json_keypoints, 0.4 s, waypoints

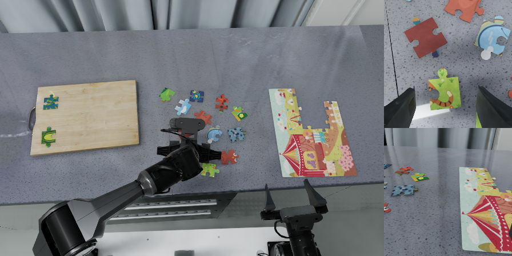R 171 -285 76, 99 5 -14, 6 -99 8, 104. L 291 -26 67, 47 -10 -88, -12 -99 4, 55. Camera -1 4 859, 41 -4 -91, -3 -100 3
{"right": {"points": [52.0, -291.3, 92.5, 166.7, -223.3, 70.6, 174.7, -346.8, 80.9]}, "left": {"points": [234.7, -14.0, 172.5, 286.6, -63.0, 68.9, 295.7, 11.7, 65.5]}}

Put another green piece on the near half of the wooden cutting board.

{"right": {"points": [52.1, -291.3, 92.5, 166.8, -223.4, 70.5, 174.7, -346.9, 81.0]}, "left": {"points": [235.1, -22.6, 167.7, 292.1, -67.2, 64.9, 301.8, 7.5, 65.5]}}
